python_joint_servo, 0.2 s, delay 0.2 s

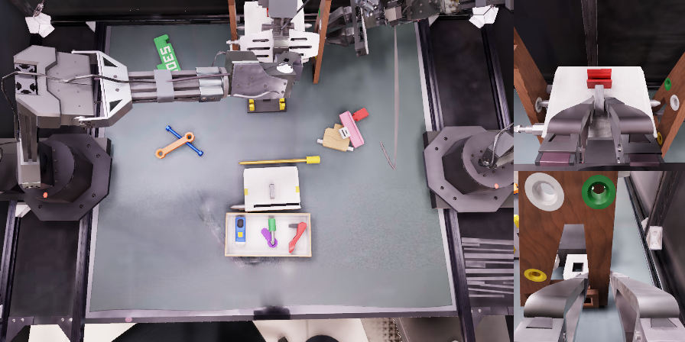R joints -68 27 28 93 59 -142, 335 -135 66, -1 93 -38, 100 2 1, 20. L joints 11 33 -14 62 70 -103, 286 -18 172, 85 1 -53, 1 -100 0, 10. Camera -160 30 802, 21 0 -98, -2 -100 0
right.servo_j([-1.185, 0.471, 0.487, 1.631, 1.036, -2.475])
right.gripper.move(0.020)
left.servo_j([0.199, 0.582, -0.245, 1.078, 1.224, -1.800])
left.gripper.move(0.010)

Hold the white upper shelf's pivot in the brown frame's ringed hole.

right.gripper.move(0.000)
left.servo_j([0.203, 0.547, -0.168, 1.088, 1.203, -1.824])
left.gripper.move(0.000)
